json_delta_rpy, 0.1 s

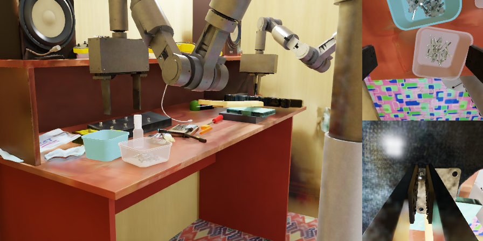R 534 -444 108, -1 12 -99, -99 -11 0, 6. L 466 439 148, -3 1 -100, 2 -100 -1, 94. Camera -222 1051 285, 62 -77 -19, -78 -63 0

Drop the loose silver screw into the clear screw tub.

{"right": {"position": {"x": 0.4, "y": -1.7, "z": 11.0}, "grip": 0.00}}
